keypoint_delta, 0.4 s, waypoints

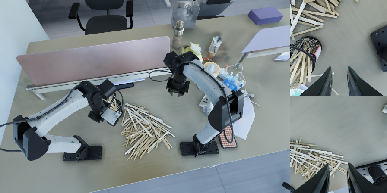R 148 704 444, 0 100 0, 96 0 -27, 30. L -220 747 331, -2 100 -1, -45 -2 -89, 27. Camera 896, -1 85 52, 100 1 0

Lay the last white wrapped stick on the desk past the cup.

R500500500504500499496500501 L655532459489501504516500499
